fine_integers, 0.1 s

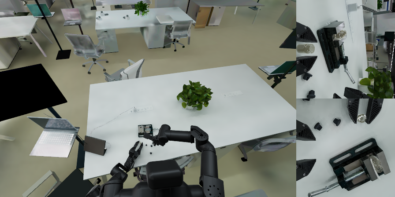R 486 -25 73, 40 7 -91, 85 -40 34, 39. L 475 113 24, 88 -43 -21, -44 -90 0, 30. Camera -50 78 1301, 65 -3 -76, -3 -100 2
48603,-2542,7283,24333,16139,5770,3930,47514,11276,2397,21915,-5093,17636,2988

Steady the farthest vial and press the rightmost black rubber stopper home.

48809,-2820,7619,19161,20818,4832,3978,47189,11409,1476,21854,-5078,17726,0
